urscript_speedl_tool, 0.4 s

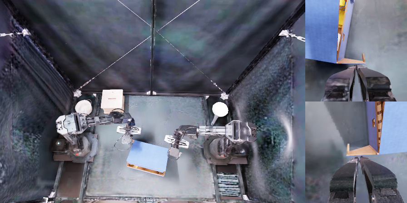R 162 1167 214, -11 94 -32, -95 0 32, 0. L -131 1168 281, -4 94 -34, -100 -2 7, 0. Camera 1250, 2 90 43, 100 -2 0

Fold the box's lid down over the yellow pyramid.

speedl(in_tool([0.029, -0.005, 0.010, -0.39, -0.03, 0.99]), a=5) # right
rq_move(255) # right
speedl(in_tool([0.027, 0.006, 0.011, 0.35, 0.00, -0.98]), a=5) # left
rq_move(255) # left
